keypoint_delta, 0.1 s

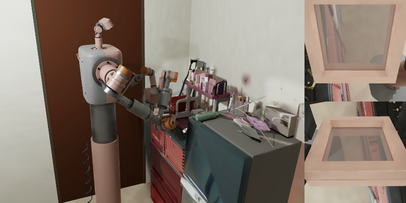R 43 704 1777, -8 93 36, 98 1 21, 70. L 35 722 1810, 14 73 -67, -98 -1 -21, 78. Camera 877, 0 34 94, 100 0 0

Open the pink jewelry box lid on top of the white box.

R500500500504500501496500499 L501502499503499501494499499
